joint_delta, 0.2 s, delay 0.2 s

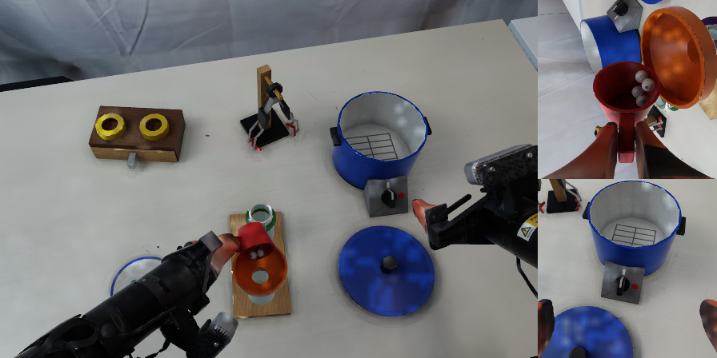R joints 5 45 -22 7 24 -8, 236 -266 196, 76 11 -65, 13 -99 -1, 99. L joints -31 80 -21 30 -31 81, 238 42 171, 55 -73 -41, -5 46 -89, 10. Camera -9 39 743, 50 -11 -86, -21 -98 0

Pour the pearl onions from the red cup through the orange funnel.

R500500500500500500501 L472490490462528650490
